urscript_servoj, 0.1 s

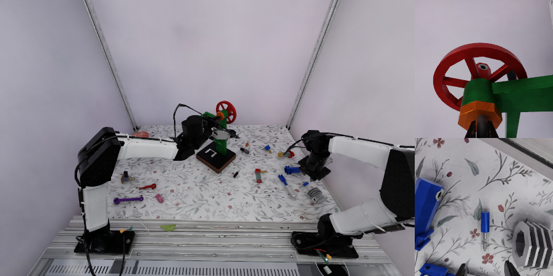R joints 1 81 51 -53 13 59, 247 -446 82, 12 -23 -97, -89 -46 0, 32. L joints -52 113 79 35 -21 97, 409 -30 298, 85 -52 3, 9 8 -99, 9. Camera -176 4 666, 77 2 -64, 1 -100 -2
servoj([0.0126, 1.4162, 0.8878, -0.9269, 0.2275, 1.0379]) # right
rq_move(168) # right
servoj([-0.9009, 1.9808, 1.3790, 0.6097, -0.3614, 1.6888]) # left
rq_move(232) # left

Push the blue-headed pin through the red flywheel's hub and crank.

servoj([0.0053, 1.4302, 0.8651, -0.8842, 0.2213, 1.0312]) # right
rq_move(166) # right
servoj([-0.8960, 1.9880, 1.3865, 0.6161, -0.3388, 1.6952]) # left
rq_move(255) # left
